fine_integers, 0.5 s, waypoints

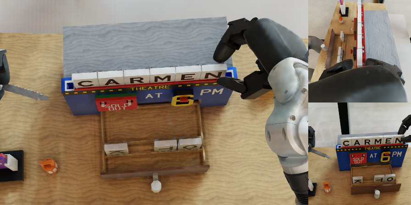R 403 -104 234, -6 73 -68, 100 9 0, 24, tips -26 63 124, -26 94 123, -58 39 54. L 383 223 201, 26 -19 -95, 91 -29 31, 4, tips 11 77 121, 10 82 120, 46 35 50. Camera 144 -8 880, 31 0 -95, 2 -100 0
40321,-10357,23374,-16478,-17918,-7197,2386,-2616,6337,12438,-2593,9406,12255,-5776,3910,5351,38332,22270,20059,22990,16431,1432,450,1134,7655,12122,966,8227,12023,4640,3493,5041

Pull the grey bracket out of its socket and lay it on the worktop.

40311,-10356,23365,-16484,-17897,-7175,2930,-2605,6405,12424,-2568,9323,12233,-5776,3910,5351,38439,23680,12237,17307,20377,-4769,0,1148,7575,12153,992,8305,12057,4640,3493,5041
